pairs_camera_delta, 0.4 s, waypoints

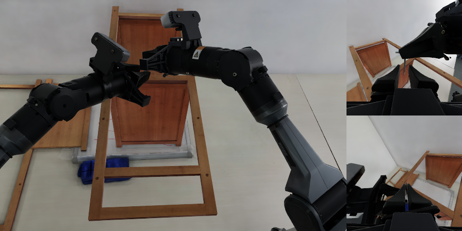R -53 -130 607, -75 -20 63, 66 -27 70, 3. L -72 -96 624, 59 -33 74, 75 57 -34, 22. Camera 860, 8 -60 -80

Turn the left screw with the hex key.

R: position x=-3 y=+3 z=-2 rotation rx=+3.4 ry=+2.6 rz=-1.7 grip=-3 | L: rotation rx=-0.1 ry=+0.0 rz=-0.1
